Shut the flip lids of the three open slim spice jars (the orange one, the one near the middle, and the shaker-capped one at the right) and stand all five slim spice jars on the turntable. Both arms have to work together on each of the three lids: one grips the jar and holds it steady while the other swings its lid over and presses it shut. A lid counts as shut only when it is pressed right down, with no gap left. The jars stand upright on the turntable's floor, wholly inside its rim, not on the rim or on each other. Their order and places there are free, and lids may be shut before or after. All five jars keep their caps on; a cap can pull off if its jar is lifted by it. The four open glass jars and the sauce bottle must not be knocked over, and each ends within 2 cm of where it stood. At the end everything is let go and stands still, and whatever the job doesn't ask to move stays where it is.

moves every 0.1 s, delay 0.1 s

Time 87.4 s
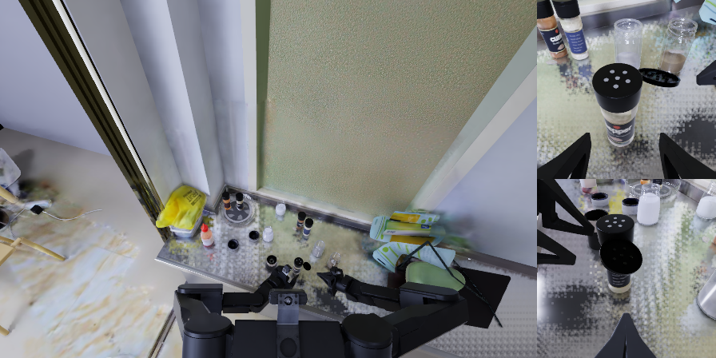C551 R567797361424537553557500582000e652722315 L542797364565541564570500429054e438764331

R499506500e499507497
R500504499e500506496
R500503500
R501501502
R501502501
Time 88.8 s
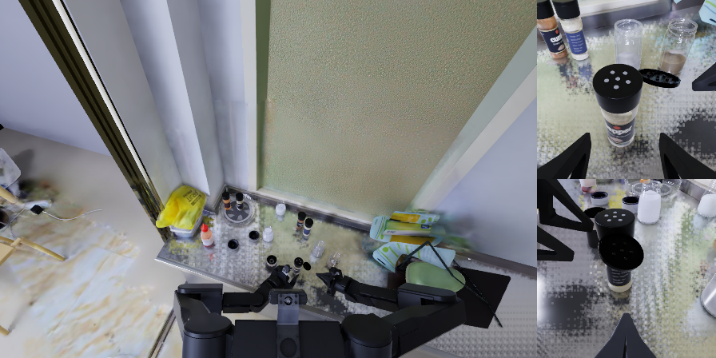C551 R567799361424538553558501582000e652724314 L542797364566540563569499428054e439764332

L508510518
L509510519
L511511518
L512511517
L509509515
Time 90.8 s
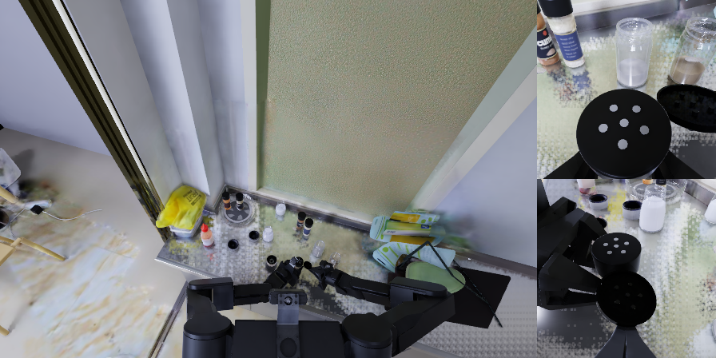C551 R558796367425541552557501582000e648726320 L550802375565540564570499429037e447765335

R494468504499500499500
R494471505499500497500e505489497
R491476508498501496500e502494500
R487478509498501497500
R482484507498500498500
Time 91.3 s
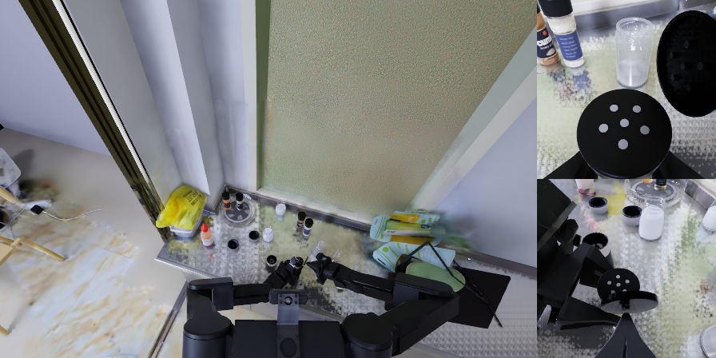C551 R555788369429549550558500582000e649723320 L550802375565540564570499429037e447765335

R478486508499499499500
R481489504
R486495503500499501500
R490499503
R492501503499500500500
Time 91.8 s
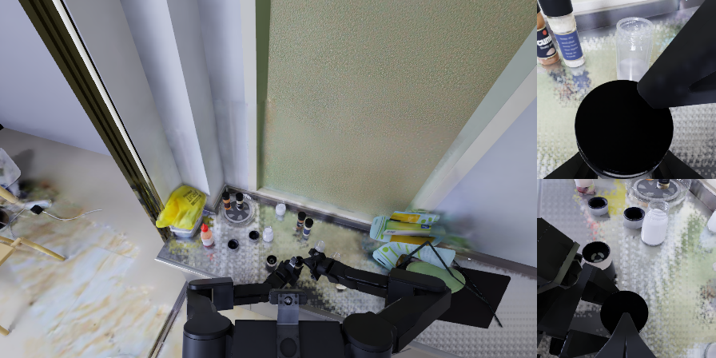C551 R548786371430552549557500582000e646724324 L550802375565541564570499429037e447765335

R494501503
R498503504
R501505503
R501507502
R501506503
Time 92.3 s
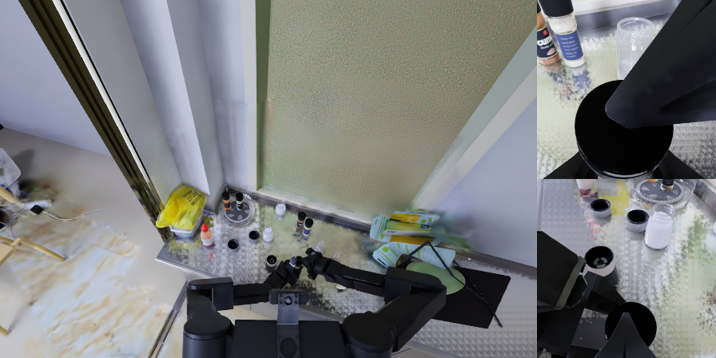C551 R546786373430552549557500582000e644726326 L550802375565541564570499429037e447765335

R502506501
R503506500
R503506500
R503505500
R503505500
R502505499
R503505500
R503505500
R507495497
R511486494
R521482486
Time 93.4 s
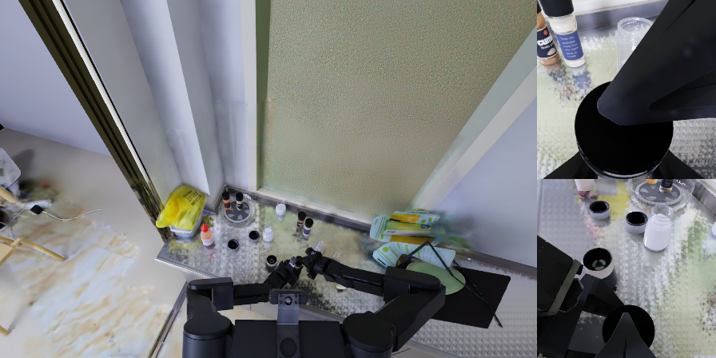C551 R547786372430553548557501582000e646724324 L550802375566540563570499428037e447765335

R532482480
R536482480
R529486498498505497514
R524489518496510493511
R511486521499508496509
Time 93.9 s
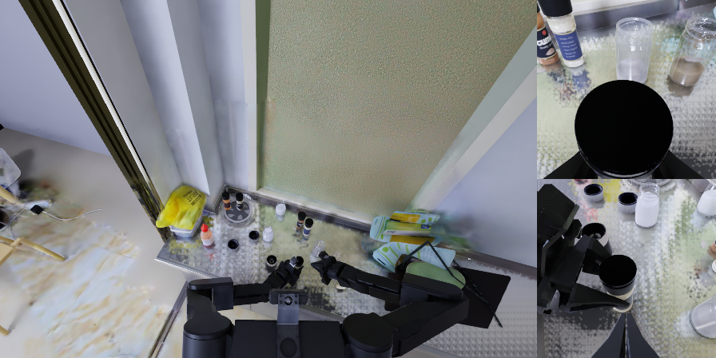C551 R562785368438561550564502577010e652717317 L550802375566541564570499429037e447765335

R504485528500507498512 L499492501
R502491533496509497512 L498484501
R500489537498509497508e491506514 L497481503
R501488537499509497514e491507513 L489473512503498499490
R503492535497510497513 L478471520503494500490
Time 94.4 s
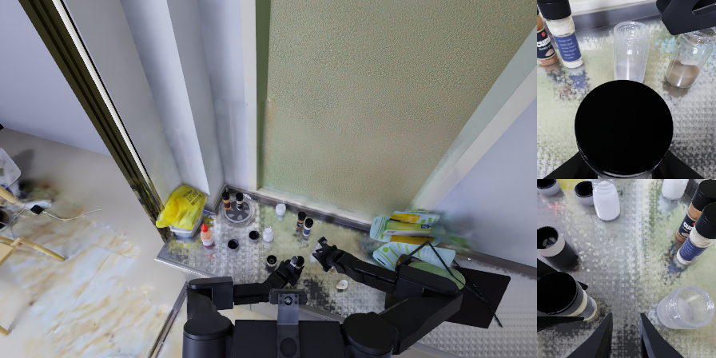C551 R565782383451568555575500566026e649717322 L550798374565542563571498429037e445763336

R503496534495509496508 L471471525502493500490
R502493536496509497514 L472470525502494500490
R503487541498510497513 L473470524502493499490
R504490539497510497508 L473470524502493499490
R501490526499506499500 L482481516502496500490
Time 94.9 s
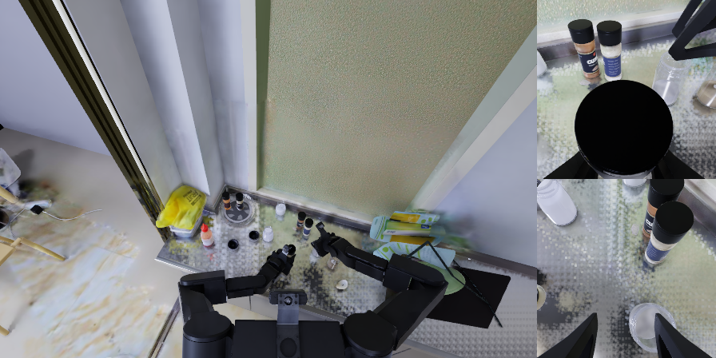C551 R568784397467578552585501553045e643720330 L538788384556542571579499438037e439758338

R501492526499506499512 L481480517502496500490
R504496529496508498512 L477478520501495500490
R502494539497509498507e481504519 L469472526502493500490
R499490528500505499500e488503512 L477478521503494500490
R499496519502503500500 L479483518502495499490
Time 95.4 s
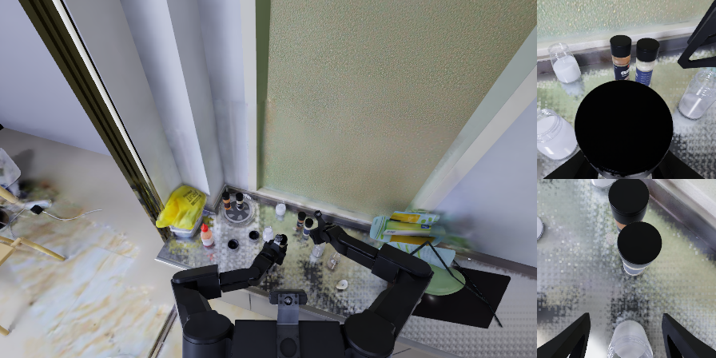C551 R568785409475582551590501543056e637721338 L528780393549541576584500446037e433753339

R500504512 L476485519501494499490
R497507514 L467481526502492500490
R496503508 L475484520502494501490
R498501503 L476488520502494501490
L474492523501494500490e490496495
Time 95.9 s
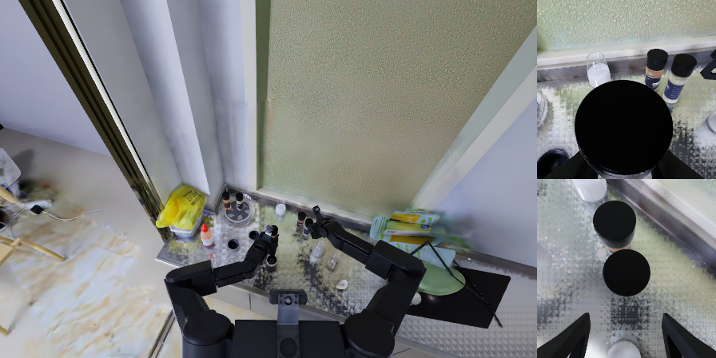C551 R568787413476582552591500541056e633723340 L520776400543542580588499453037e429750339

L465492529501491500490e487495494
L469496522501492501490
L471502519500493502490
L470501522500492501490
L463499529501490501490
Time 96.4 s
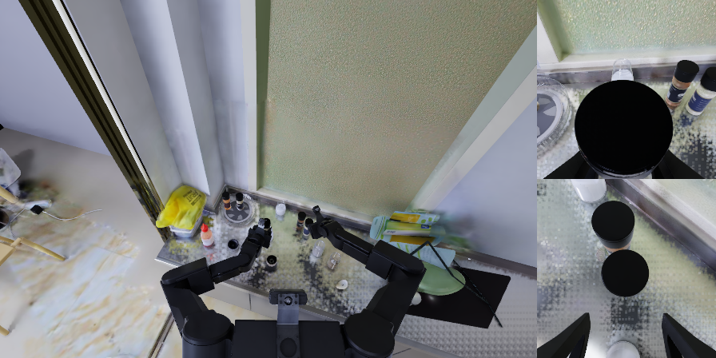C551 R568787414476582552591500541056e633723340 L510774409535541584592498462037e426749338

L471498521501493501490
L471497521501493501490
L469496524501493501490
L461496531501491501490
L469495523501493501490
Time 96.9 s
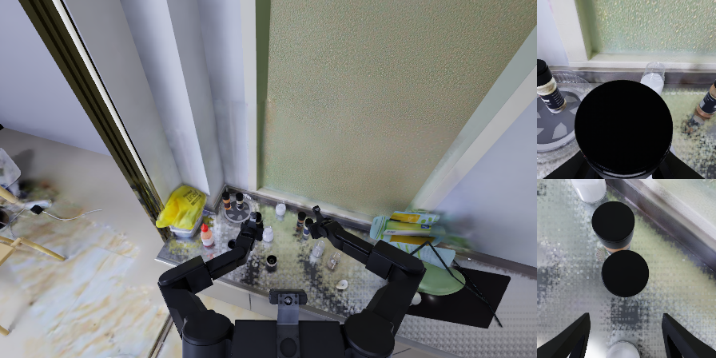C551 R568787414476582552591500541056e633723340 L498776419526542587596498472037e424748337

L470498522502492502490
L469502523501492501490
L464504528501491500490
L473501521501493501490
L475504520501493501490
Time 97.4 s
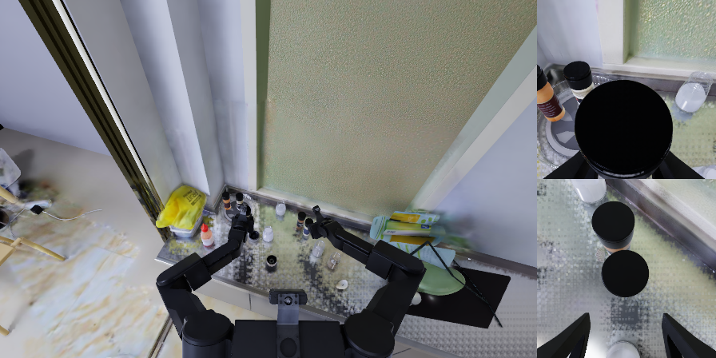C551 R568787414476582552591500541056e633723340 L487778427516542589598499482037e423747337

L473507523501493501490
L468511526500492500490
L477506519500494500490
L479506519501494500490
L479508522502494500490
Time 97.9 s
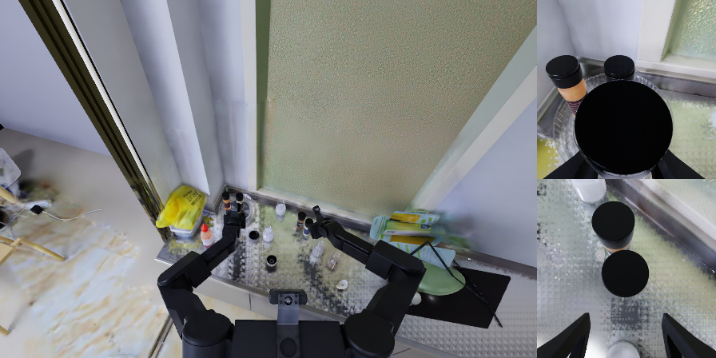C551 R568787414476582552591500541056e633723340 L475784435507542591600500493037e424748337

L474513525501492500490
L478508517500494501490
L477508518500494501490
L476509522501493500490e511503506
L473512526501492499490e516503509
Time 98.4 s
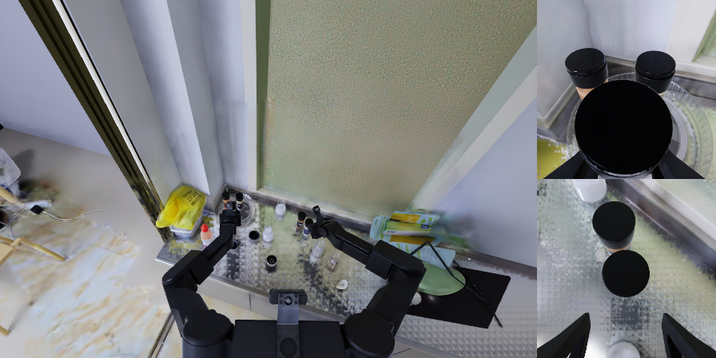C551 R568787414476582552591500542056e633723340 L467792444499542591600500502037e428749339

L477519518501494500490
L482525510500495501490
L490519506499497500504
L496514503
L497505502
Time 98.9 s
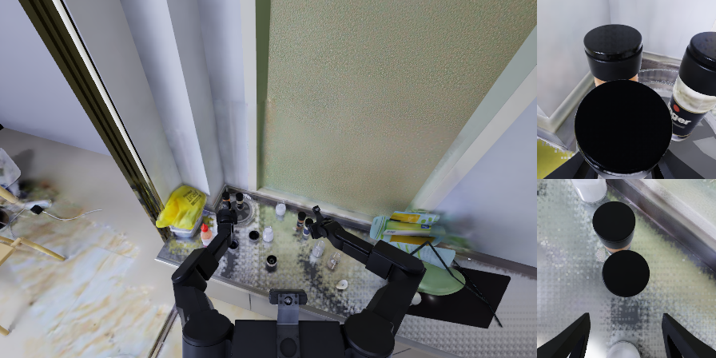C551 R568787414476582552591500542056e633723340 L461800449494540592600500506037e434751341

L496504501
L496504500499499500514
L496504500499499500505
L497503499499499500511
L499501499500499500506
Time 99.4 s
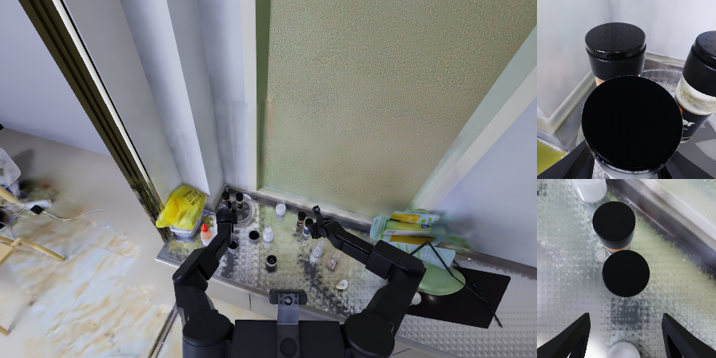C551 R568787414476582552591500542056e633723340 L460801449493541591600500507046e434751342

L500499496500500500505
L502497493
L501492483
L501490472
L498488465
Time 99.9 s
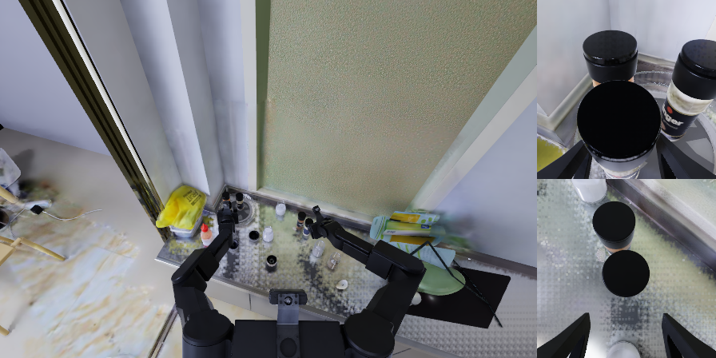C551 R568787414476582552591500542056e633723340 L462798445492541591600499509050e432752340

L499485466
L504485479
L505483486
L501484488
L498484488
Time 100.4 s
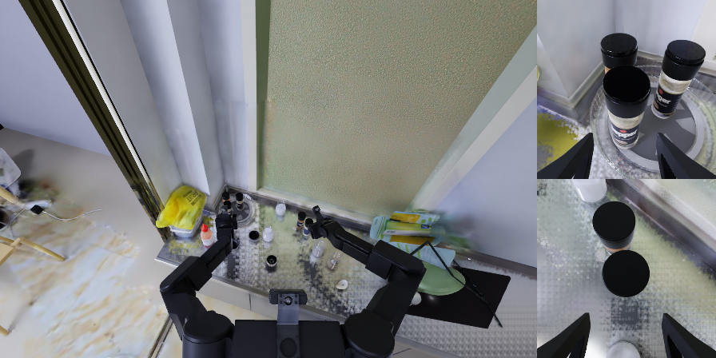C551 R568787414476582552591500542056e633723340 L463790435493541591600498509050e424752333

L496488489
L498491490
L498495493
L497498492
L496500490
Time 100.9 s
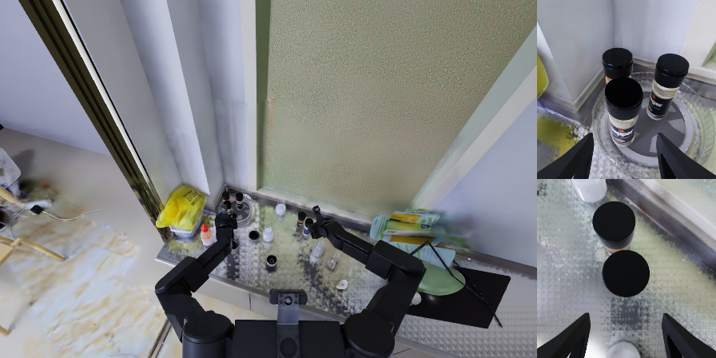C551 R568787414476582552591500542056e633723340 L463785433493541591600498508050e421751332

L496501488
L497504487
L497503487
L496503490
L496503493
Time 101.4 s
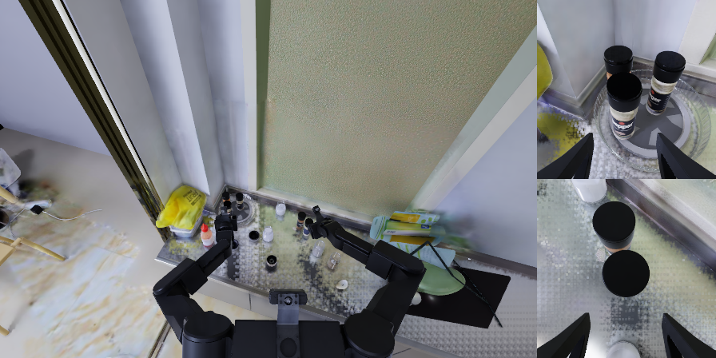C551 R568787414476582552591500542056e633723340 L463785430494540591600498508050e420751331

L495503495
L495504495
L495504495
L495504495
L496503496
L498501498
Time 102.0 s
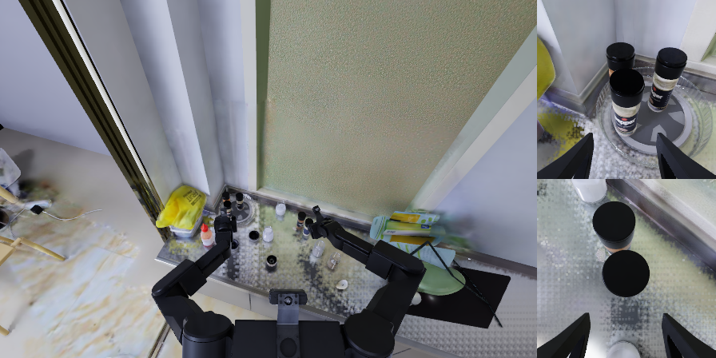C551 R568787414476582552591500542056e633723340 L462786429493541591600499508050e419751330

hold
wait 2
R499507503499500500508
R498514507499500500508
R498520511500501500506
R496524512
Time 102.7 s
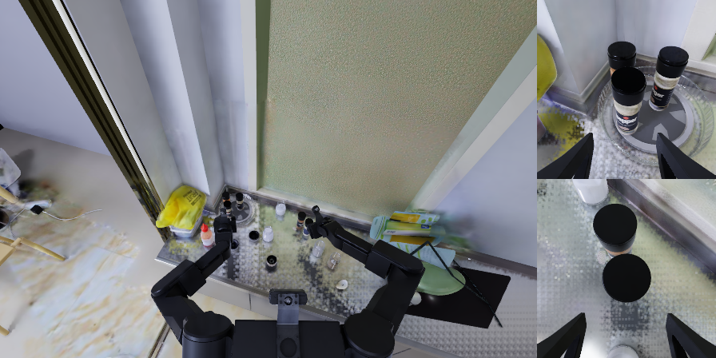C551 R567789416475581553591500542063e632724341 L462785428493541591600499508050e419751330

R495526510
R497525512
R497524512
R498525512
R498522509
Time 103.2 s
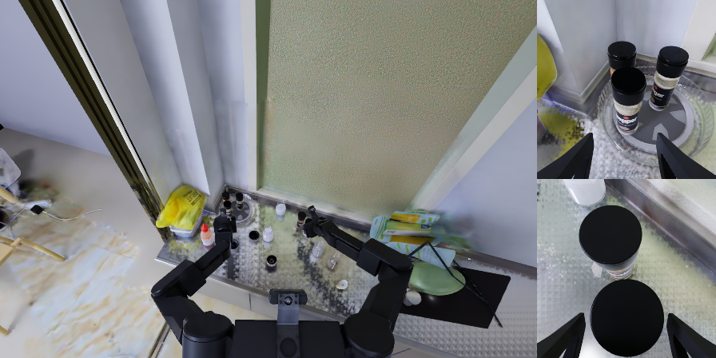C551 R564798421475581553590501543064e626728345 L462785428493541591600499508050e419751330

R499518507
R501511503499501499482
R501508501499501499482
R500506499499501500486
R500506499
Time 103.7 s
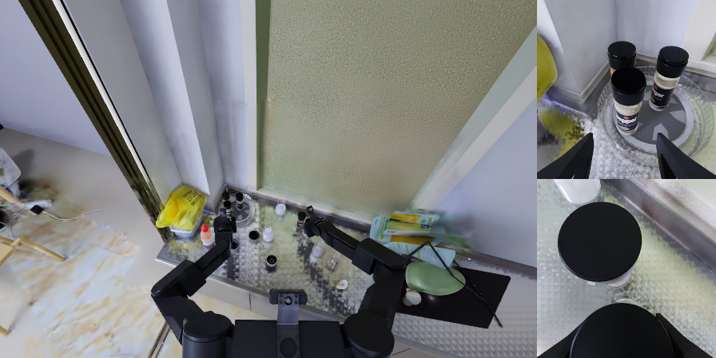C551 R564801423475581553591500542044e623729346 L462785428493541591600499508050e419751330

R499506499499500500479
R500506500499500500480
R500505500499501500486
R500504499499501500486
R500494497499500500486
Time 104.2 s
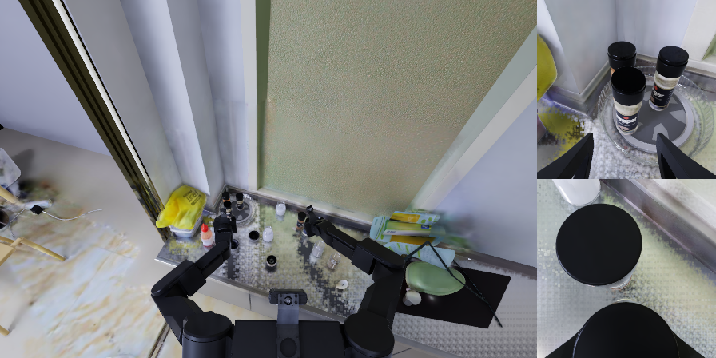C551 R563802424475581553591500542038e622730346 L462785428493541591600499508050e419751330

R499484496
R492474490
R484465486e510495495
R482461487503498501490e510495495
R473470492503499503490
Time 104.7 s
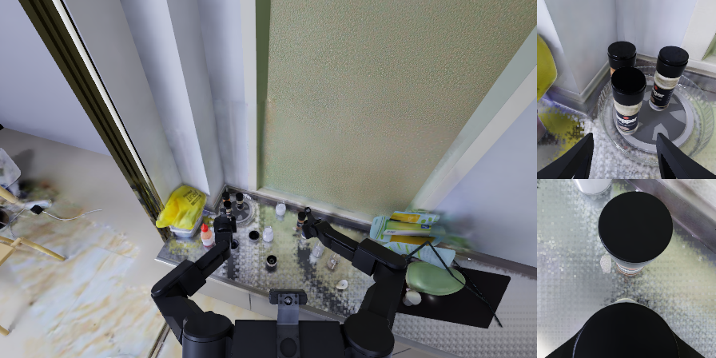C551 R559794418477583551591500541038e622730347 L462785428493541591600499508050e419751330

R467483492
R462488495
R454498499502496502490
R457507504502497501490
R470515507
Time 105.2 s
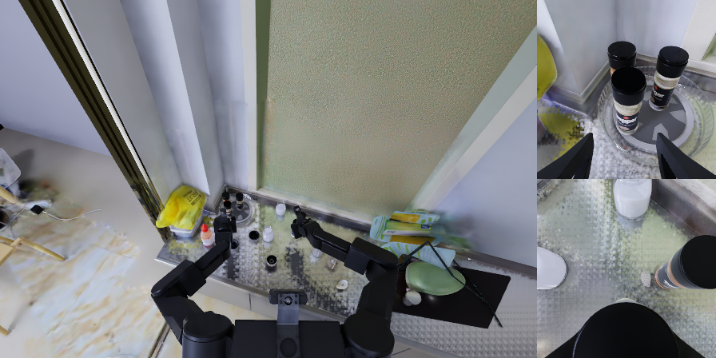C551 R542793416475582551591501542038e616732349 L462785428493541591600499508050e419751330

R487523506
R498526506
R504521504e495514495
R503513502e497511496
R500506500 L508500498499501500500
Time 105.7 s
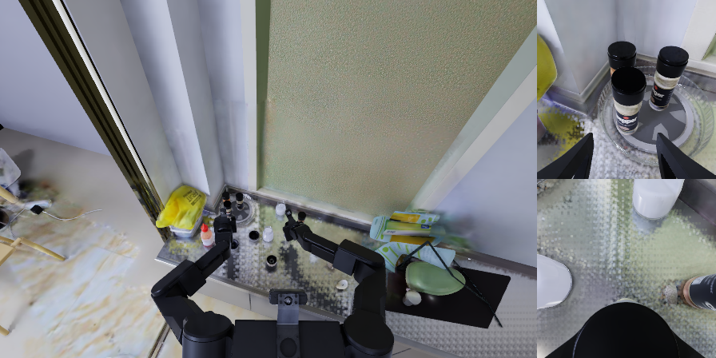C551 R538802418476582553591500542038e608738351 L462785428493541591600499508050e419751330

R502505500 L516500495498502500500
R502505499499500500514 L527499493497504499500
R502505499 L533497493497505499500
R502504498499500500517 L541495493497506499500
R500499500500500500508 L548494492497507498500
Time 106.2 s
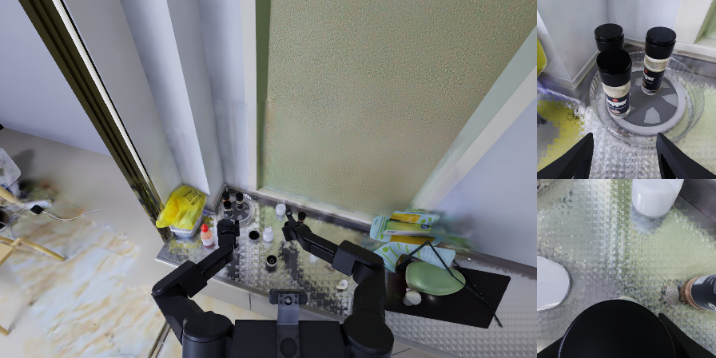C551 R539803418476582552591500542053e608739350 L469789423495548587600502505050e420751331

R500497501501500500505 L536488499500505497500
R500494498 L534485501500504498500
R502491496 L535488498498504499500
R501491496 L534487500500505498500
R506482492 L538487498500506498500
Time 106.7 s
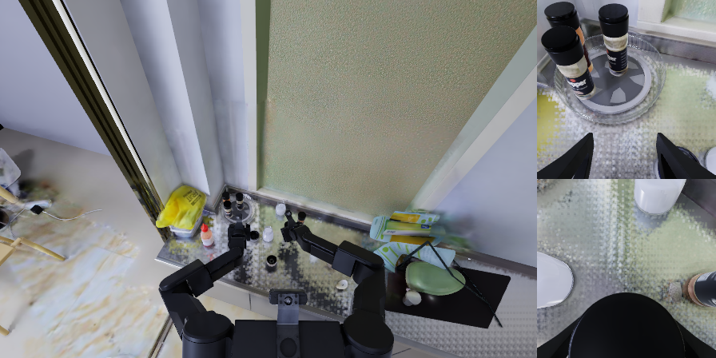C551 R537802417475582551591501542057e609739350 L484789418502553585600500498050e426752335

R514474488 L536489497498505499500
R513477491 L532488500499504499500
R510471492503499501500 L537486499500505498505
R509466489 L537488497499505499505
R508470492503499500500 L531488499499505499500
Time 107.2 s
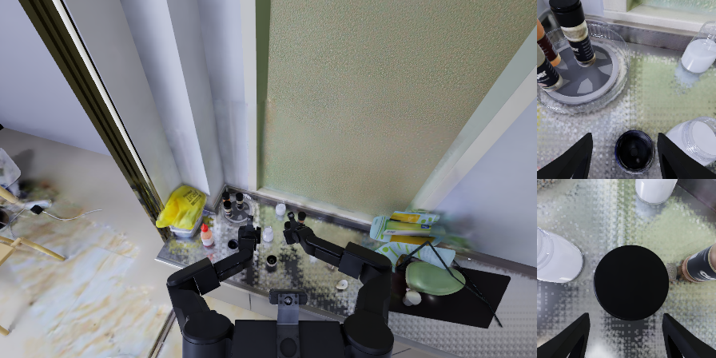C551 R541795409476584549591502542057e616736347 L496790414505559581600501493054e432753339

R516473493507499502500 L533487500500505499500
R523474488509498503500 L531488499499504499500e519499512
R528478486508499503500 L533489499499504499500
R531486484508500504500e536502469 L534490498499504499500
R528488481510498505500e536505464 L532490498499504500500
